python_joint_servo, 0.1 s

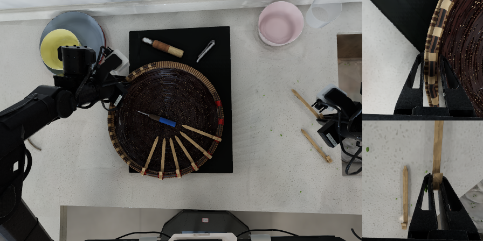R joints -6 98 -45 6 12 -40, 313 -327 57, 20 15 -97, 59 -80 0, 7. L joints -13 119 -81 11 -11 34, 455 185 47, 31 -35 -88, -74 -67 0, 14. Camera 297 -26 706, 6 9 -99, -6 -99 -10
right.servo_j([-0.113, 1.709, -0.786, 0.100, 0.213, -0.692])
right.gripper.move(0.007)
left.servo_j([-0.223, 2.069, -1.422, 0.190, -0.195, 0.588])
left.gripper.move(0.014)

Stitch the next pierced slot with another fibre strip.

right.servo_j([-0.029, 1.709, -0.814, 0.136, 0.203, -0.793])
right.gripper.move(0.000)
left.servo_j([-0.232, 2.069, -1.419, 0.193, -0.193, 0.592])
left.gripper.move(0.000)
